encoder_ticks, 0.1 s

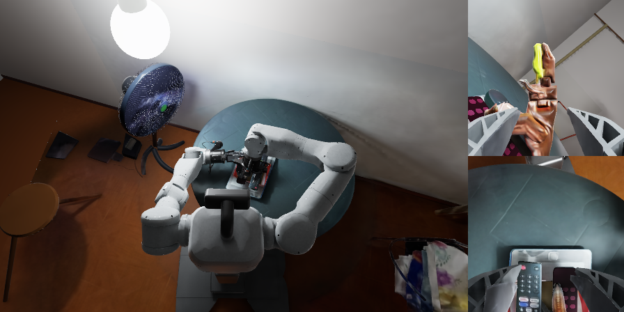R joints 12 -51 -22 -108 19 -13 75, 313 -84 183, -26 8 -96, 30 95 0, 54. L joints 53 -81 -57 -33 -41 22 -81, 457 -63 127, 2 -99 12, -65 8 75, 49. Camera -191 -12 1305, 48 0 -88, 3 -100 2
2188,1468,1800,825,2267,1905,2901,54,2645,1122,1402,1673,1576,2297,1122,49

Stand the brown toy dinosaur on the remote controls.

2188,1468,1800,825,2267,1905,2901,54,2683,1182,1380,1544,1557,2369,1147,50
